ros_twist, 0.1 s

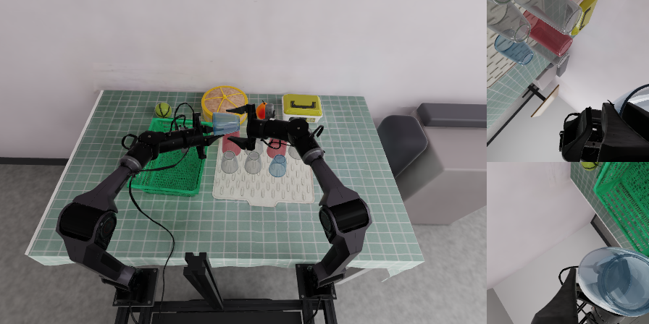R 410 -18 310, 45 84 -31, -53 -3 -85, 84. L 402 24 284, 48 -83 -29, 63 9 77, 13. Camera -147 -25 926, 56 -4 -83, -3 -100 3

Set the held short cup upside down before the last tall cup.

right_twist: {linear: {x: 0.002, y: -0.003, z: 0.009}, angular: {x: 0.00, y: 0.00, z: 0.00}}
right_gripper: {position: 0.045}
left_twist: {linear: {x: 0.007, y: 0.010, z: -0.002}, angular: {x: -0.02, y: 0.02, z: -0.05}}
left_gripper: {position: 0.000}
